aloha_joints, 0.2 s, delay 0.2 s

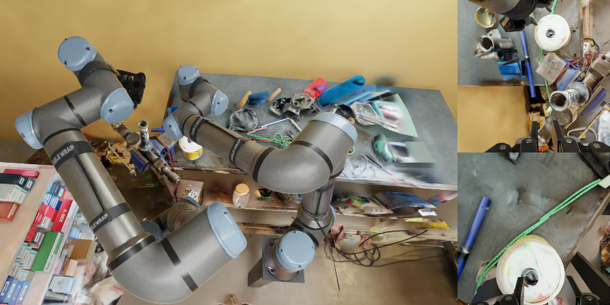R joints -38 -106 -90 -73 90 111, 470 140 198, 0 0 -100, -85 -52 0, 45. L joints -49 -62 -102 -90 75 133, 396 324 432, 37 -3 -93, -93 7 -37, 18. Camera -167 -18 1088, 51 1 -86, 6 -100 2
[-0.854, -1.090, -1.777, -1.568, 1.307, 2.318, 0.20, -0.661, -1.856, -1.576, -1.279, 1.571, 1.930, 0.51]

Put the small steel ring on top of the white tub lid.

[-0.854, -1.090, -1.777, -1.568, 1.307, 2.318, 0.20, -0.762, -1.698, -1.643, -1.370, 1.571, 1.830, 0.50]
